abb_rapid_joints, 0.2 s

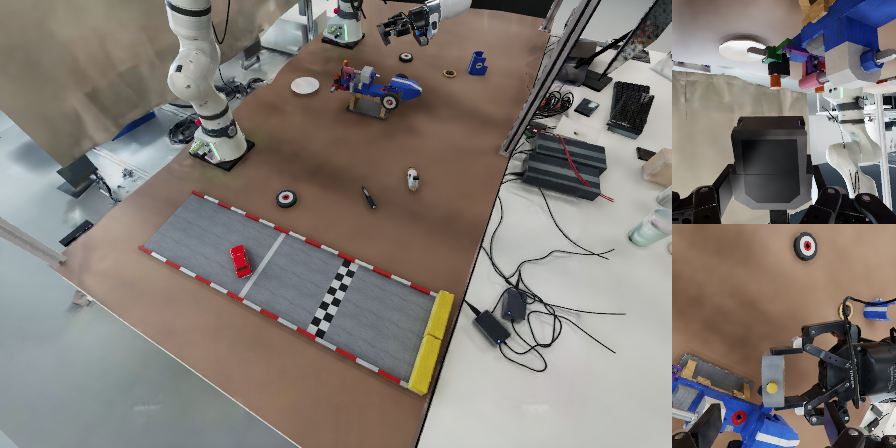R joints 25 16 46 -102 -39 133 -39, 320 116 350, 40 27 -88, 68 56 48, 86. L joints -9 27 -14 -108 -54 82 -40, 353 138 276, -76 -61 -24, 62 -78 4, 65. Camera 846 -1128 869, -28 48 -83, 87 49 -2
T_ROB_R: MoveAbsJ [25.1,16.5,46.2,-102.3,-38.6,132.6,-38.8], vmax, fine, tool0;
T_ROB_R: g_MoveTo 85.7;
T_ROB_L: MoveAbsJ [-8.6,26.5,-14.1,-108.1,-53.7,81.9,-39.5], vmax, fine, tool0;
T_ROB_L: g_MoveTo 64.8;

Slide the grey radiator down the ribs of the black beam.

T_ROB_R: MoveAbsJ [25.9,18.8,44.9,-102.8,-41.1,134.9,-37.2], vmax, fine, tool0;
T_ROB_R: g_MoveTo 45.0;
T_ROB_L: g_MoveTo 25.5;
